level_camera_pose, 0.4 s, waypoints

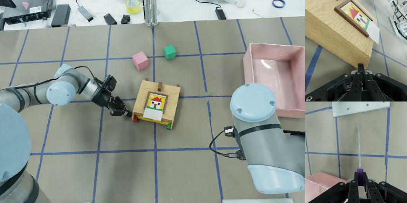R 282 618 152, 35 94 2, -94 35 0, 15. L -133 767 286, 75 57 -33, 8 -58 -81, 0. Camera 801, -4 91 41, 100 4 0
R571655288535594502406535500015 L467692322575557467508442419000

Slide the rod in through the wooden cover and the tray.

R568652292501598481419512558000 L467692322575557466508442419000
